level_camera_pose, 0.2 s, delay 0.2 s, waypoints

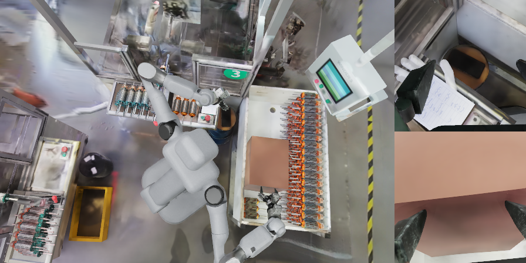R 471 1627 20, 9 67 73, 99 1 -13, 88. L 192 1493 582, 49 83 26, 46 1 -89, 88. Camera 2437, 0 97 24, 100 0 0
R618907255509567573599501487088 L548873396549583526546501411088

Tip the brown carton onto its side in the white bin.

R621890279508567574599500488088
